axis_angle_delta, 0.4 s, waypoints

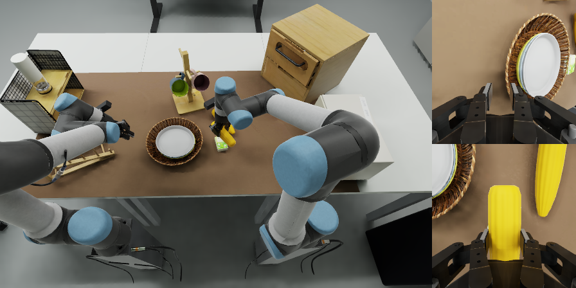R 423 -77 124, -1 0 -100, 57 -82 0, 39. L 414 353 123, 3 -55 -83, 6 -83 55, 26. Camera -193 -9 1022, 52 -3 -85, -4 -100 1

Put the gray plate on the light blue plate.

right position: 0.0 0.0 0.0; rotation: -0.18 -0.06 0.98 0.4; gripper: 0.0
left position: 0.0 0.4 0.3; rotation: 0.15 0.31 0.94 0.5; gripper: 2.6
